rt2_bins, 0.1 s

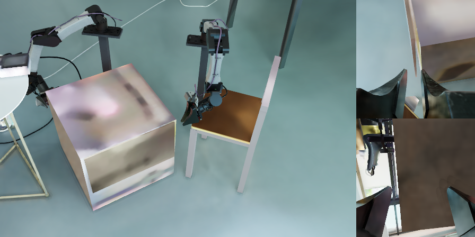R 331 -496 334, 64 66 -40, -72 69 -1, 86. L 450 223 437, 48 -82 -31, -87 -48 -7, 21. Camera 1708 303 1802, -68 -6 -73, -12 99 4

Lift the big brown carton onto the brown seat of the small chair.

0 129 127 129 126 130 130 0 129 129 128 126 130 130 193
